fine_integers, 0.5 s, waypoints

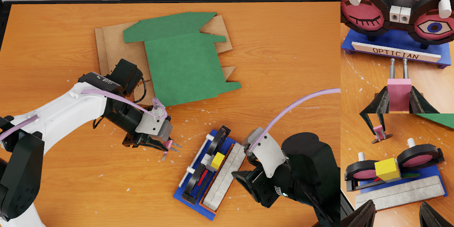R 162 -148 169, 41 54 -74, 69 -71 -14, 47. L 242 21 86, -34 -71 -62, -92 38 6, 19. Camera -7 -6 850, 40 2 -92, 0 -100 -2
16194,-14812,16860,-24430,-9141,-8568,4728,24151,2072,8636,13039,-18954,5599,1946

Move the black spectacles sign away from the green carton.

16263,-13611,17051,-21567,-11806,-10890,4828,24816,630,9524,10662,-18936,6038,824
